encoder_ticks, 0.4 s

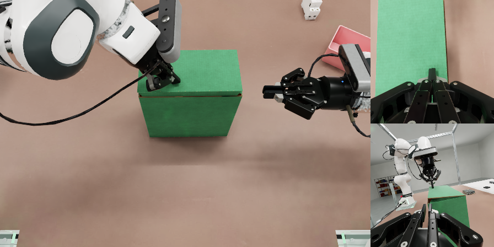R joints 59 2 -50 -157 100 93 -147, 342 -198 258, 2 100 0, 98 -2 -21, 11. L joints -16 2 -35 -126 -31 147 64, 362 11 279, 0 -47 -88, -100 2 -1, 0. Camera 20 -6 834, 40 -1 -92, -1 -100 1
2717,2074,1483,265,3184,3101,377,11,1865,2074,1655,616,1695,3716,2773,0

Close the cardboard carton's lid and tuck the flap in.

2718,2075,1483,267,3184,3101,377,11,1862,2095,1653,603,1688,3742,2790,0
